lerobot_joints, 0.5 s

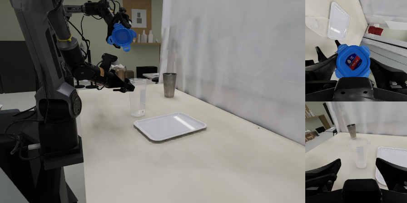R joints 64 76 -15 50 -40 -21, 225 -75 160, 76 49 -41, 48 -86 -14, 98. L joints -34 82 -78 -47 54 -43, 241 -30 353, 14 -80 -58, 33 -52 79, 88. Camera 48 -833 323, 36 88 -29, 93 -38 0
{"right_j1.pos": 64.0, "right_j2.pos": 76.4, "right_j3.pos": -14.8, "right_j4.pos": 50.0, "right_j5.pos": -40.4, "right_j6.pos": -20.6, "right_grip.pos": 99, "left_j1.pos": -34.4, "left_j2.pos": 82.3, "left_j3.pos": -77.7, "left_j4.pos": -46.5, "left_j5.pos": 53.6, "left_j6.pos": -42.7, "left_grip.pos": 89}

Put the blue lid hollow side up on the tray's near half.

{"right_j1.pos": 48.7, "right_j2.pos": 63.2, "right_j3.pos": -27.6, "right_j4.pos": 56.0, "right_j5.pos": -9.3, "right_j6.pos": -35.9, "right_grip.pos": 100, "left_j1.pos": -31.7, "left_j2.pos": 78.3, "left_j3.pos": -74.8, "left_j4.pos": -58.9, "left_j5.pos": 52.6, "left_j6.pos": -43.4, "left_grip.pos": 83}
